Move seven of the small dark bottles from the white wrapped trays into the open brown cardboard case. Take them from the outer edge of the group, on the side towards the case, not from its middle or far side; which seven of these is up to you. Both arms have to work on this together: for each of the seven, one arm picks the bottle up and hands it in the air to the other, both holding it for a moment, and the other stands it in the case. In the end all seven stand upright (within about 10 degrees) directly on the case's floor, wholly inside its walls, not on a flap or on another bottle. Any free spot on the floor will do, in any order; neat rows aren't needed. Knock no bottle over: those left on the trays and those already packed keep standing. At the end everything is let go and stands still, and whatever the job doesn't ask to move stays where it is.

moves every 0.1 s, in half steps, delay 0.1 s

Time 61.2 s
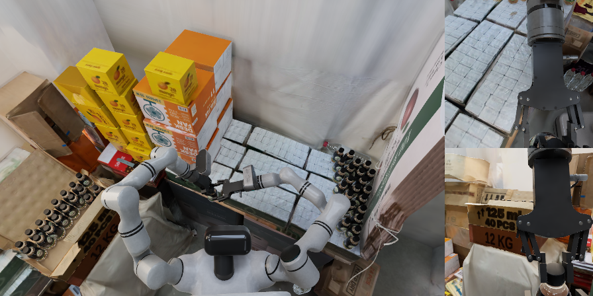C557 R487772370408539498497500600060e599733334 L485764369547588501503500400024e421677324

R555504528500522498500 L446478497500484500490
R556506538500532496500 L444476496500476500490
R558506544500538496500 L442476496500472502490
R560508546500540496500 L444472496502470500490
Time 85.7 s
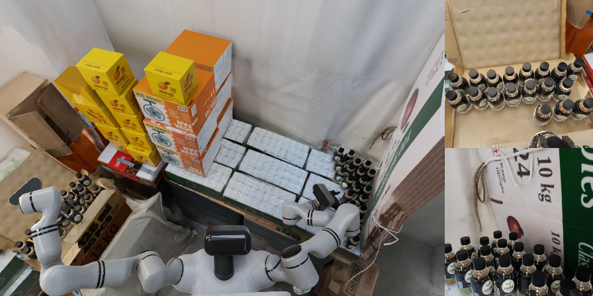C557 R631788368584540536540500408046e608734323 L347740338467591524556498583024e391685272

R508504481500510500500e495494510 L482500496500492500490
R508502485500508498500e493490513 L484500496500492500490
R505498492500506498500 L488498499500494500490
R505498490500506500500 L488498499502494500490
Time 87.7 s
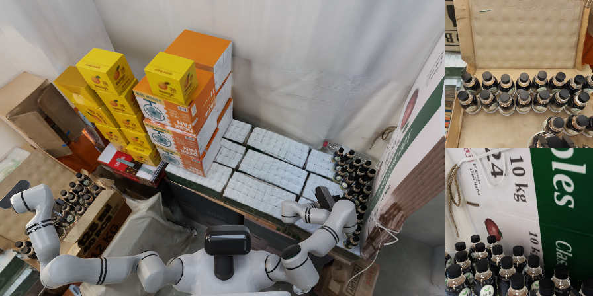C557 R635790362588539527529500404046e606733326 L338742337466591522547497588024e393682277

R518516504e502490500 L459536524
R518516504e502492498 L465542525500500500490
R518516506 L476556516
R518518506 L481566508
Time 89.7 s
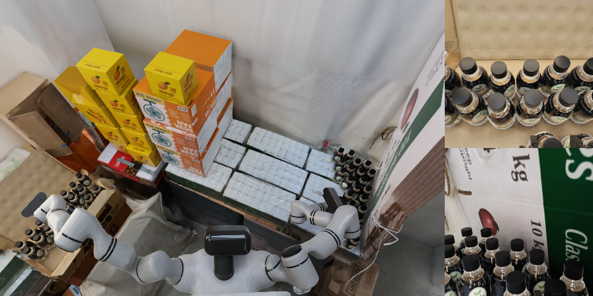C557 R646800365588539526528500404034e608735322 L328780343466591522547497588046e396680300

hold
R498480500 L500484500
R498460500 L500468500
R502422500 L502444500
R502398498e518440484 L506430497
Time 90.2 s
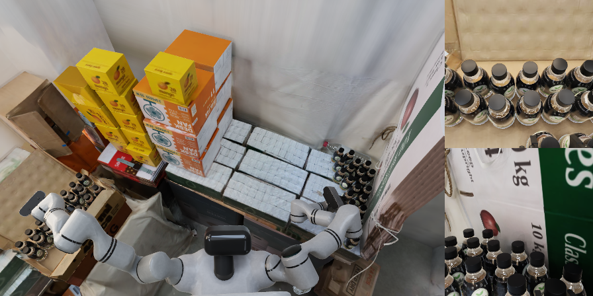C557 R645796365587541526529500404034e609732321 L329776342466592521547497588046e397679298

R496388500e511438487 L512424497
R488394495 L521424494
R484414498 L519440496
R486434499 L514456499
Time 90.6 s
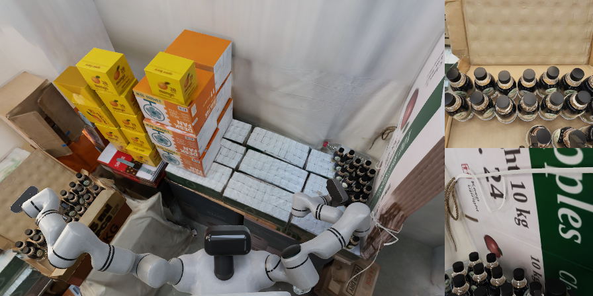C557 R642777365588540526529500404034e611721320 L332762340466592521547498588046e397676289

R494464499 L508478499
R502482500 L502492502
R504494498
R502494500
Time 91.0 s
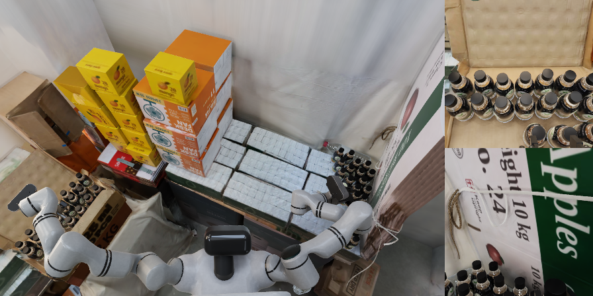C557 R641771365588540526529500404034e610717320 L333757340466592522548497588046e396677284

R502494500
R502494500
R502496500
hold
hold
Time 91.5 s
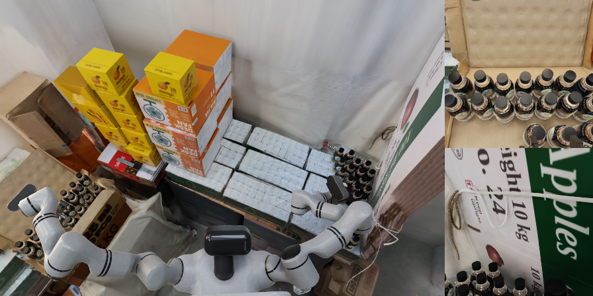C557 R641771365588539526529500404034e610717320 L333757340466592522547497588046e396678283

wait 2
R497498508500496500490 L508500503500504502500
R492500515500490500490 L516500504500508502500
R480500534500482500490 L533498509500518502500
R473502548498476500490 L543498510498522502500
R464500559500470500490 L553498513498526502500
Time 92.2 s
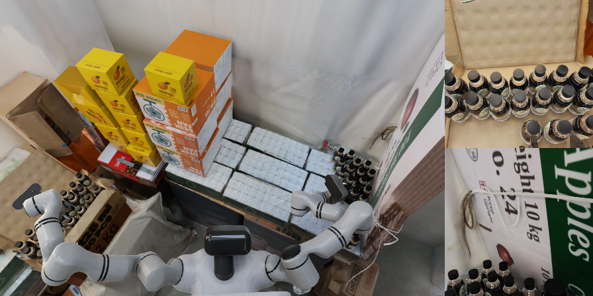C557 R639770369586539534537500407034e610716320 L337757341466591524555499584046e394680278

R460500560500468500490e498482498 L557500512498528502500
R458500562500466500490e500482496 L557500512500530502500
R456500562500466500490 L557498510500530500500
R454500558500466500490 L557498512502528500500
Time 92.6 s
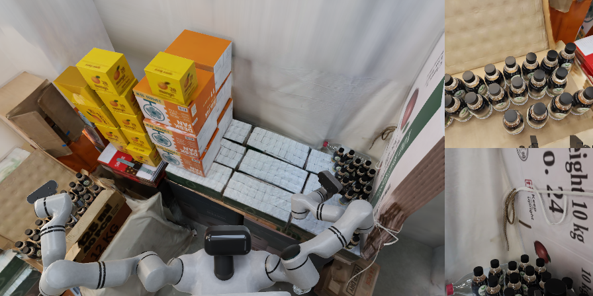C557 R630770382576539553557500418034e610714320 L349757344471591529571501570046e391685271

R452502553498468502490 L559498512502528500500
R449500549500468500490 L559498512502530500500
R445500549500468500490 L559498514502530500500
R441504544498466500490 L559498514500528500500
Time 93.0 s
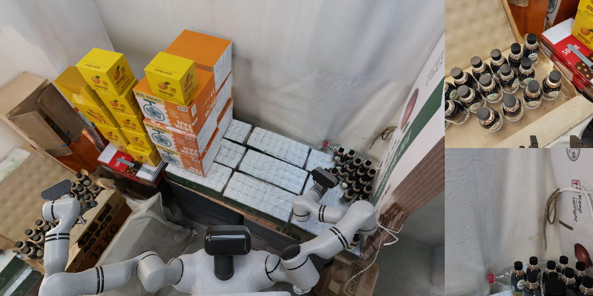C557 R620770393561539569575500434034e611712318 L361757346477591535584500554046e390689266

R441500542500466500490e510498481 L561498512500528500500
R440502538500468500490e510500479 L561498514502530500500
R438502534500468502490 L561498514502530500500
R432502531500466502490 L561496514502530500500
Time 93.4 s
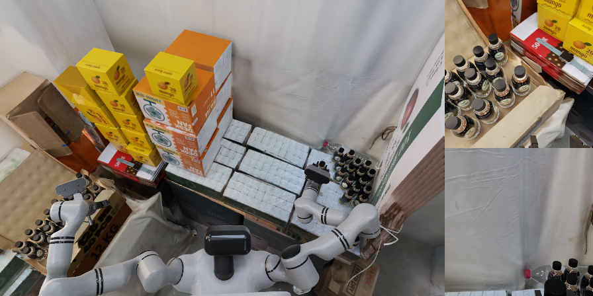C557 R608770402543539581588500453034e612711315 L374757349485591539594501535046e389691265

R433500527500466500490 L561496512502530500500
R432502521498468500490 L561498512502530498500
R432502517498468500490 L561498514500530498500
R430502513500468500490 L561498514500528500500
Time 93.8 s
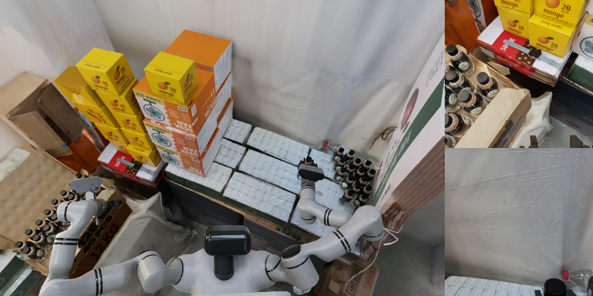C557 R593770408522539589597500476034e613709312 L386757351494590542599500514046e388693265

R431502509500468500490e508504483 L561498514502530500500e491506513
R427504505498466500490 L561496514502530500500e490506515
R428502501498468500490 L563496514502530500500
R428502497500468500490 L563496514502530500500
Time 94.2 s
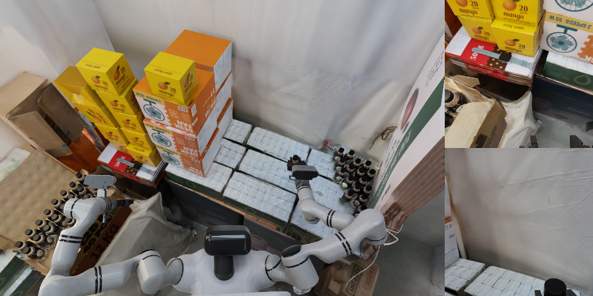C557 R578770410501539592600500499034e614708309 L398756354503590543600500493046e387693268

R426498497500466500490 L561498514502530500500
R429502491500468500490 L561498512500530500500
R429500489500468500490 L563498512500530500500
R427504483498466500490 L563496514502530500500
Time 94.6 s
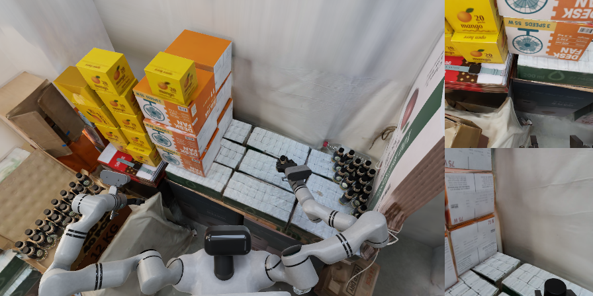C557 R563769409480539590597500522034e615708308 L410756356513590542596500471046e387691272

R428502481498466500490 L561496514502530500500
R430502479500468500490e507522491 L561496512500530500500
R430502477500468502490e509528493 L561496512500530500500
R428508473498468504490 L563496514502530500500
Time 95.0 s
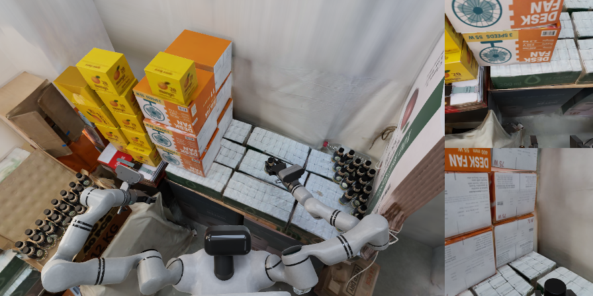C557 R548769405459539583589499545034e615710306 L423756358522590538587500451046e390686277

R430506473498468500490 L561498514502528500500
R429504469498466500490 L561498512500528500500
R427498468500466502490 L561498512500528500500
R429502467498466502490 L561498512500528500500
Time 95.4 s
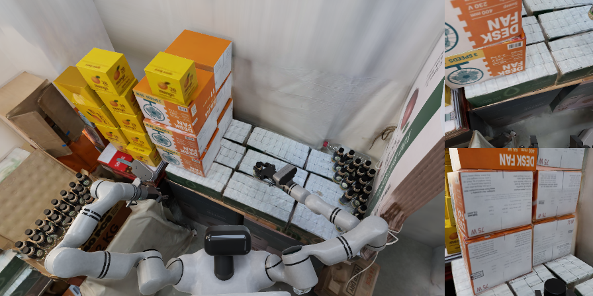C557 R534769400441539571576499564034e616715307 L435755361530589534574500433046e396678283

R429502465498466502490 L557500510500528500500
R429498465500466502490 L557502510498528500500
R430500461498466502490 L559502510498528500500
R430500461498466502490 L559502510498526500500
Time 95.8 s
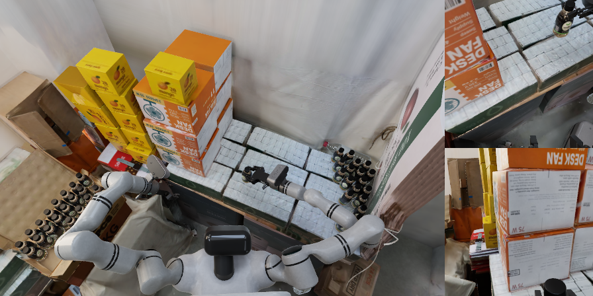C557 R521769393426539555559500581034e615720311 L448755363537589527558501419046e405671291

R430496461500466502490 L557502510498528500500
R430496459500466502490 L557504510498528500500
R430496457500466502490 L558506508498528500500
R430498455498466502490 L560504506498528500500
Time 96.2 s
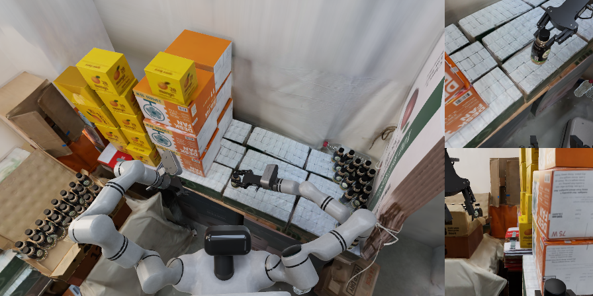C557 R508769386415539536539499592034e612725318 L460754366542589519540501408046e412669301

R432500453498466502490 L560504506498528500500
R436498455500468502490 L556504506498528500500
R446498458498472502490 L546504505498524500500
R457498466498476500490 L536504504498518500500
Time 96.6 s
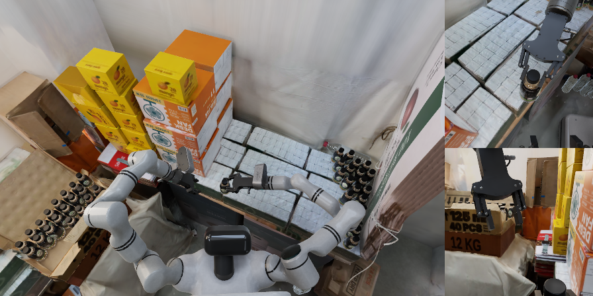C557 R496769378410539517518499598034e606728326 L471754368546588511521501402046e419669310

R465498472498482500490 L530504501498514500500
R470498477498484502490 L526504501498512502500
R474500477498486502490 L522502500498512502500
R478498482498490502490 L518502500498510500500
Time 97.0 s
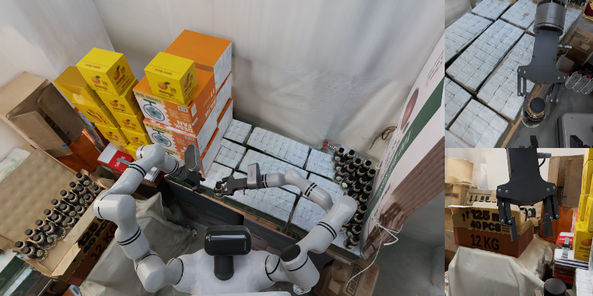C557 R490769374408540505506500600034e602729332 L477754369546588505511500401046e423670316

R482498482500490502490 L514502499498506500500
R487500487500492500490 L510502499500506500500
R487500487498494500490 L512500499500506500500
R487498487498494502490 L512502499500506500500
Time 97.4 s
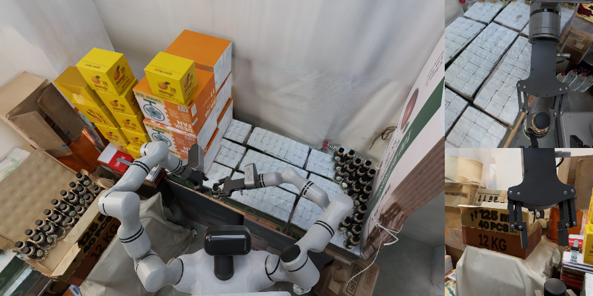C557 R487769372408540501501499600034e599730334 L480754370547588503506500400046e425671318

R485500484498492502490 L514502499500506500500
R489500487498494502490 L508502499
R493498491
R499498494
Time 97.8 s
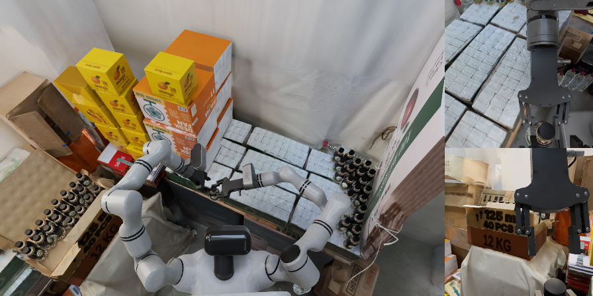C557 R485769370408539498497499600034e598731335 L482755370547588502503500400046e426672319

R499498494
R499500494
R499500494
R498500496
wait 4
L506510499
L512520499
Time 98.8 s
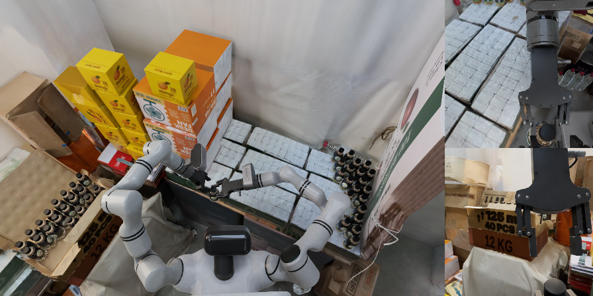C557 R485769370408539497497500600034e598731335 L482755370547588502503500400046e426672320

L516526500
L514524499
L512520499
L510516501
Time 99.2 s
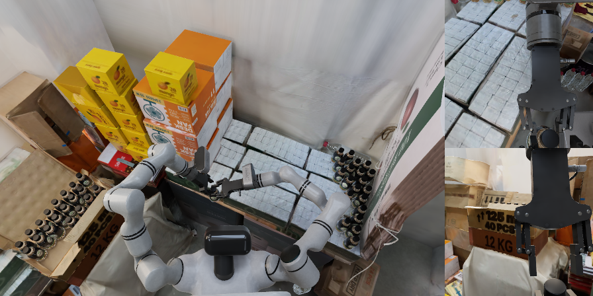C557 R485769370408539497497500600034e598731335 L485759369547588502503500400046e427673321

L508510501
L506508499
L508510501
L508512501
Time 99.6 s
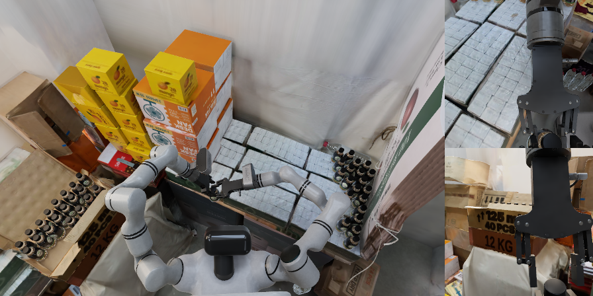C557 R485769370408539497497500600034e598731335 L486762369547588502503500400046e428673322

L508512499
L506508499
L502504500500500500460
L500502502500500500460
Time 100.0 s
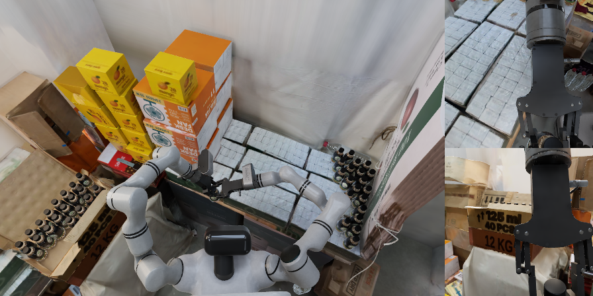C557 R485769370408539497497500600034e598731335 L487764369547588501503500400040e429673322

L500500500500500500467
L500500500500500500477
L500500500500500500477
L500500500500500500477
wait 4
R500500500500500498530
R500500500500500498530
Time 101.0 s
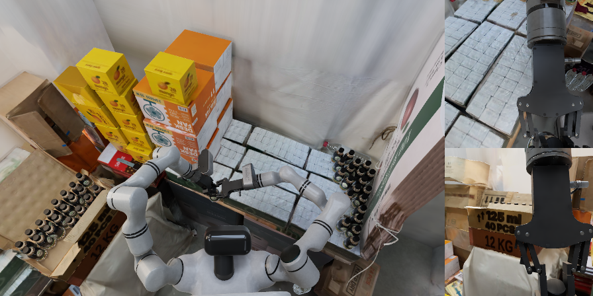C557 R485769370408539497497500600035e598731335 L487764369547589501503500400024e429673323

R500500500500500500527
R502502500500500500508
hold
hold
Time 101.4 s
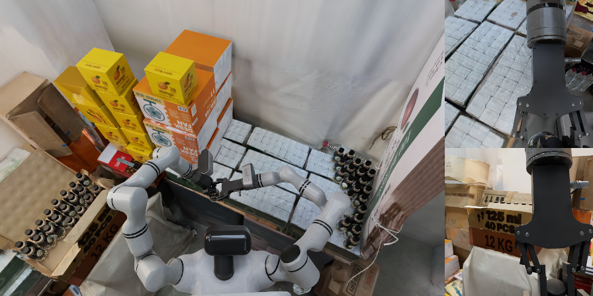C557 R485769370408539497497500600063e598731335 L487764369546589501503500400024e429673322

hold
R508500501 L494496499
R516500502 L486492501
R533500511500506500500 L466484499500496500490
R546500519500512500500 L452478497500490500490
R555504532500524498500 L442476492500482500490
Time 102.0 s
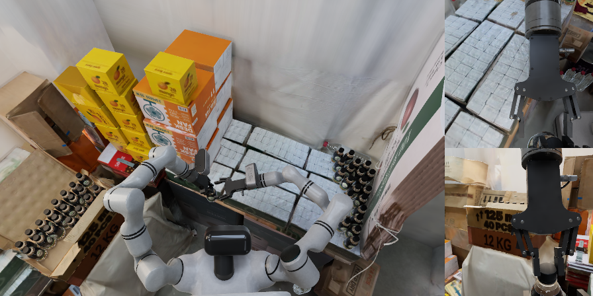C557 R489769371408539499499501600063e600730333 L483762369546589502504500400024e426673320

R554506544500532498500 L441474490502476500490
R555508550500536498500 L437472488502472500490
R557508552500540498500 L439470488502468500490
R557508550500540496500 L439472488504468500490
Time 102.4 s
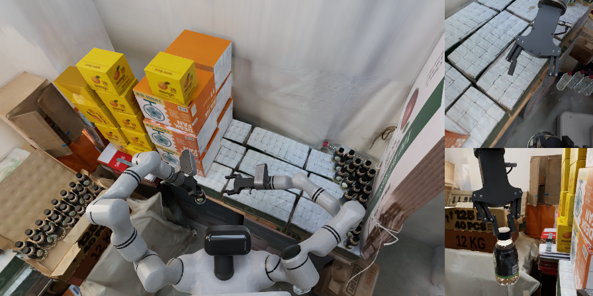C557 R499770379410540519521501598063e608728325 L470758365545589509523498403024e418670310

R559510548500540496500 L441472488504470500490
R559510548500540496500 L439470488504470498490
R562510546500538496500 L439470486502470500490
R562508544502538498500e510470477 L439472484502468500490
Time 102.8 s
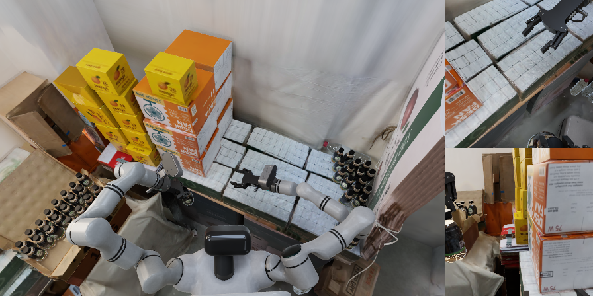C557 R511772389420542543548501588063e612722318 L457753362541589519545499411024e409670297

R564510543500540498500 L441474484504470500490
R564510539498540498500 L441474484504472500490
R562502540502538498500 L441472486502470500490
R563502536502538498500 L439474484502470500490
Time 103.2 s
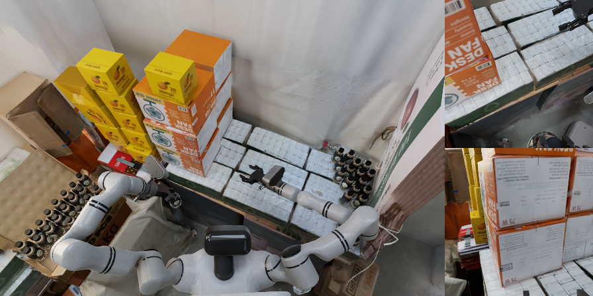C557 R524774397436543563571501571063e613715315 L445748358534590528565499424024e399675286

R565506533500538498500e484464515 L439474484502472500490
R565504531500538498500 L439474484502470500490
R563500531502538498500 L439474486502468500490
R564504525500538500500 L437478484502470500490
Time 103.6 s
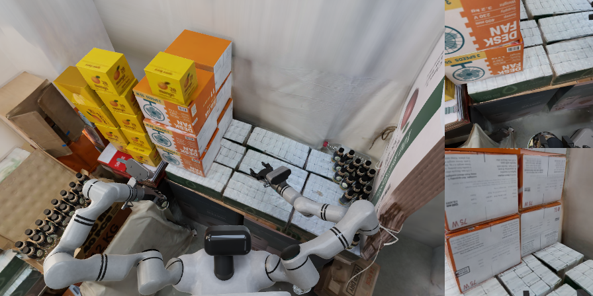C557 R537776404456544579587500549063e610709318 L432743354526590535581499441024e391684279

R564508521500538500500 L435480483502470500490
R565510517500538500500e499528514 L436486481500468500490
R565510513498538500500e499536514 L434492481500468500490
R570516505498540502500 L434498481500468500490
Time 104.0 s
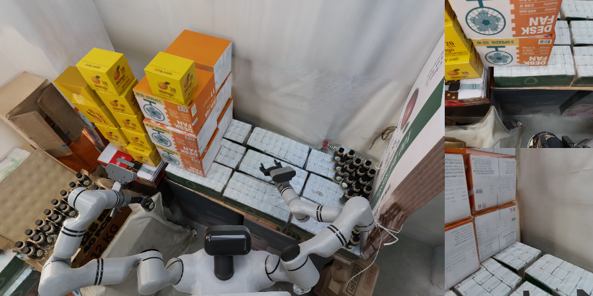C557 R551777409480543588597499523063e609711321 L419740350517590540592500461024e387691275

R568514503500538502500 L434500481500468500490
R566514501498538502500 L432500481500468500490
R566512501500538500500 L432500481500466500490
R565510497500538500500 L432500481498466500490
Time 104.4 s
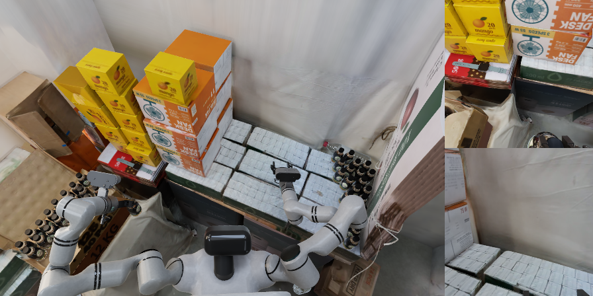C557 R567780409505544590600500494063e607718325 L406740346508590543599500483024e385696271

R565512493500538500500 L432500479498468500490
R565510491500538500500e486540517 L432500479500468500490e495518489
R566512487500538500500e486542515 L432502479500466500490e495518487
R566516481500538500500 L434500481500468500490
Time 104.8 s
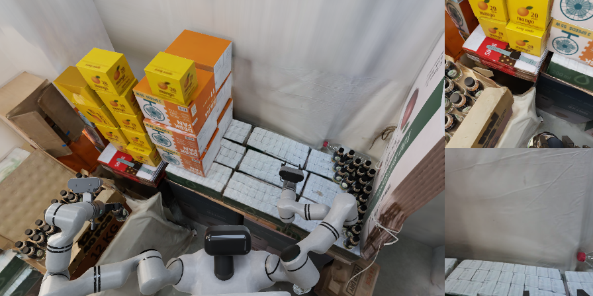C557 R581781408530543585594500467063e603725330 L392740342497591542600500507024e384698268

R566514479500538500500 L434500481500468500490
R563510476500538500500 L432500479500466500490
R563510474500538500500 L432500479500466500490
R561512472500538500500 L432500477498468500490
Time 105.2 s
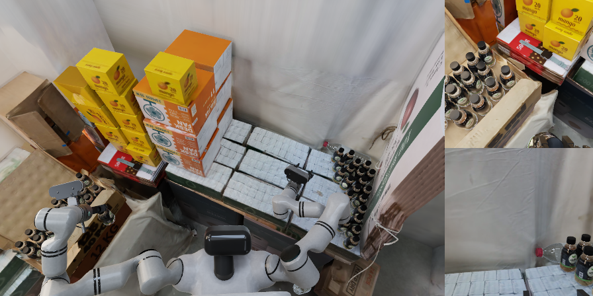C557 R595783404553543574582500442063e600731333 L379740338488591541595500530024e384700266

R561510470500538500500 L434502477498468500490
R560510466500538498500 L434502477498466500490
R560510464500538498500 L432500479500466500490
R556512461500538500500 L432498479500468500490e511482493
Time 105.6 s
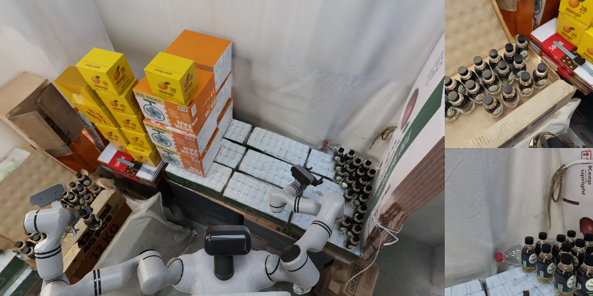C557 R609785397571542557562499422063e597735335 L365740334479591536586499551024e385699265

R556508461502538500500 L432500479500468500490e510480497
R556508459500538498500 L432500477498468502490
R557510457500538498500 L432500479498466502490
R550510459500536498500 L438498482500470500490
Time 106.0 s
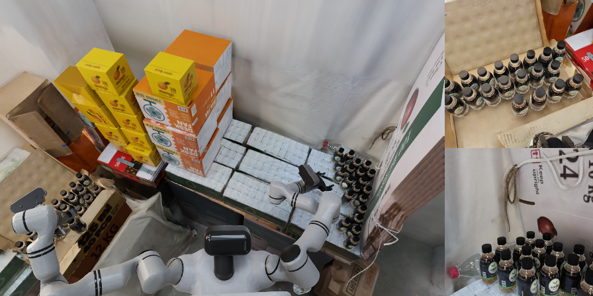C557 R621787389584540535538500408063e595738336 L352740329472591530572499570024e387696264

R542508464500530498500 L445498484500474500490
R531506473500524500500 L457498488500480500490
R525504476500520500500 L467498491502484500490
R520504480500516500500 L471498493502486500490
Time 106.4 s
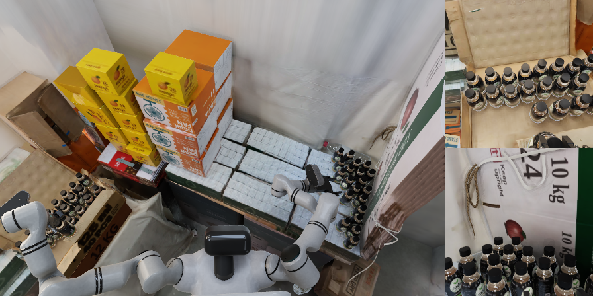C557 R630788383590539517519500402063e593740337 L342740326468592525559499581024e387693266

R516504484500512500500 L475500493502488500490
R511504487500510500500 L480498496502492500490
R509504489498510500500e495490508 L484498496500494500490
R507504493500508500500e495486508 L488498499500494500490
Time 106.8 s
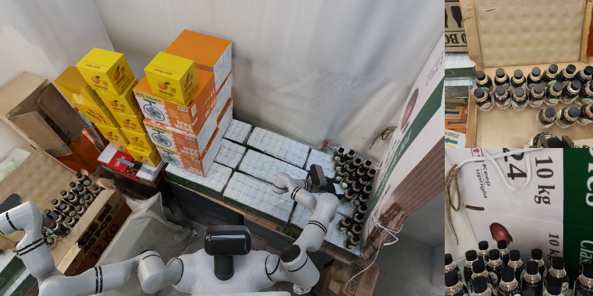C557 R633789379592539509510500400063e593740337 L337740324467592523552497585024e388692267

R509500495500506500500 L488498501
R511498491500506500500 L486498499502494500490
R511500491500508500500 L486498499502492500490
R507500495 L492498501
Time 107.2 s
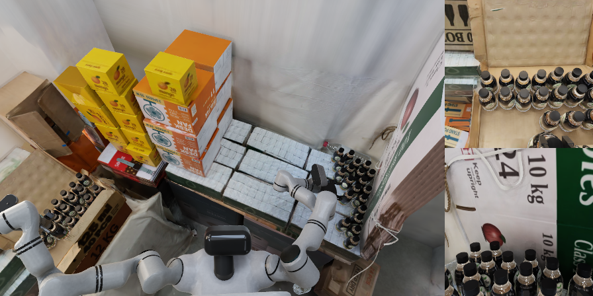C557 R635789378592539504505500400063e592739338 L335740323466592522548497588024e388691268

L496498502
L498498502
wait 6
R504504500 L491504505
R506508499 L485510509
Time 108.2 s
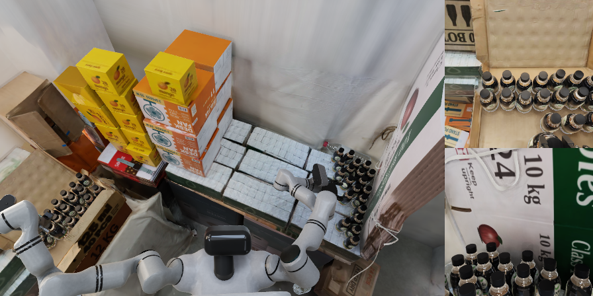C557 R635789377592539503503500400063e592739338 L334740324466591522547497588024e388691269

R512514497 L472518519
R516520498 L459526526
R520524498 L459534528
R520524500 L469540531
